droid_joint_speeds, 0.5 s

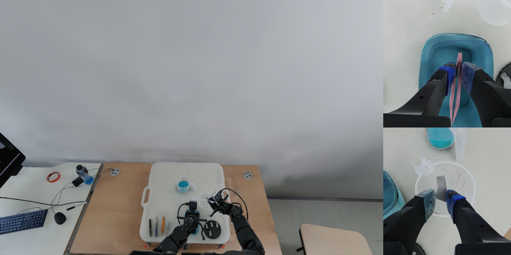R joints 29 33 -41 53 26 36 0, 385 -122 124, 56 63 -54, 74 -67 0, 11. L joints -15 4 43 70 -14 38 47, 309 -22 83, 53 -6 -85, -8 -100 2, 7. Camera -88 14 1238, 70 -1 -72, 1 -100 3

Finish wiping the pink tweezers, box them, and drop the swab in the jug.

[0.23, -0.09, -0.35, -0.33, 0.04, 0.03, 0.19, 1.00, -0.02, 0.10, -0.06, -0.35, -0.06, -0.08, -0.28, 1.00]
